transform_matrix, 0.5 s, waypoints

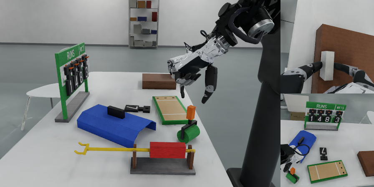R 361 -317 60, 28 48 -83, 91 16 39, 15, tips -1 108 196, -2 157 203, -11 117 143, -31 122 144, -48 130 145. L 331 229 146, -6 6 -100, 76 -65 -8, 61, tips 26 88 198, 27 175 208, 31 119 145, 49 121 142, 66 128 140. Camera 427 808 370, 10 -93 -36, -99 -11 1
right matrix: -0.318 0.907 0.277 0.361 0.864 0.157 0.479 -0.317 0.391 0.391 -0.833 0.060; gripper: 0.015; thumb: -0.001 0.108 0.196; index: -0.002 0.157 0.203; middle: -0.011 0.117 0.143; ring: -0.031 0.122 0.144; little: -0.048 0.130 0.145
left matrix: 0.648 0.759 -0.061 0.331 0.762 -0.645 0.059 0.229 0.006 -0.085 -0.996 0.146; gripper: 0.061; thumb: 0.026 0.088 0.198; index: 0.027 0.175 0.208; middle: 0.031 0.119 0.145; ring: 0.049 0.121 0.142; little: 0.066 0.128 0.140

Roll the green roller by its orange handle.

right matrix: -0.261 0.952 0.158 0.365 0.870 0.162 0.466 -0.317 0.418 0.259 -0.871 0.082; gripper: 0.007
left matrix: 0.648 0.759 -0.060 0.331 0.761 -0.646 0.059 0.229 0.006 -0.084 -0.996 0.146; gripper: 0.068; thumb: 0.026 0.089 0.198; index: 0.028 0.175 0.208
